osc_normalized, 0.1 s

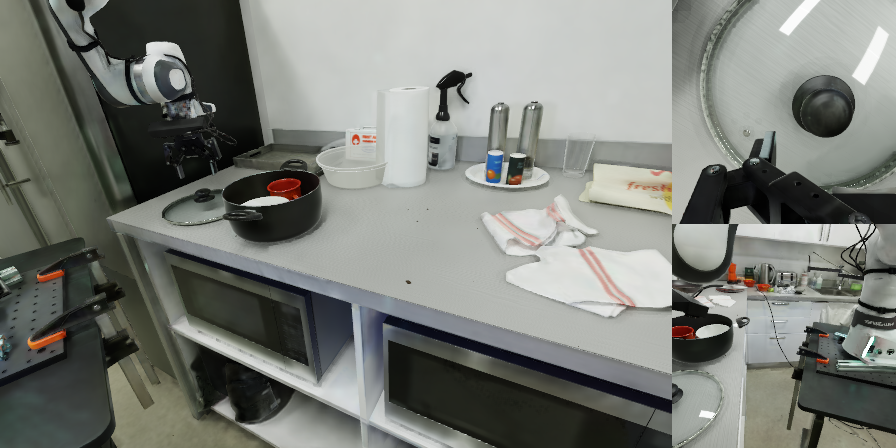R 491 338 99, 1 2 -100, -85 53 0, 84. Camera 265 -669 390, 50 74 -45, 80 -60 -8

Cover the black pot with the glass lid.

[0.000, 0.001, -0.004, 0.000, 0.000, 0.000, -1.00]
